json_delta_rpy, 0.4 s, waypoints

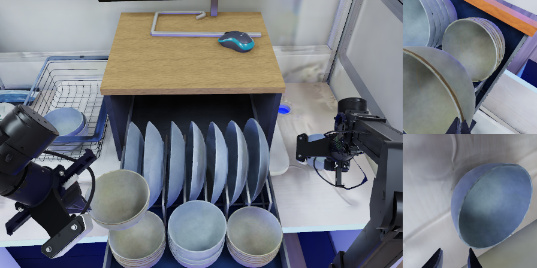R 342 -372 48, 47 -11 -88, 86 -17 48, 22. L 96 179 235, 22 -46 -86, -38 77 -51, 3. Camera -255 10 741, 71 -5 -70, -6 -100 1

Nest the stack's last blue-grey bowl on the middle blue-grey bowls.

{"right": {"position": {"x": 2.4, "y": 0.8, "z": 2.0}, "rotation": {"roll": 0.4, "pitch": -0.8, "yaw": 0.1}, "grip": 0.26}, "left": {"position": {"x": -9.1, "y": -25.3, "z": -52.4}, "rotation": {"roll": 1.3, "pitch": 0.1, "yaw": 4.6}, "grip": 0.00}}
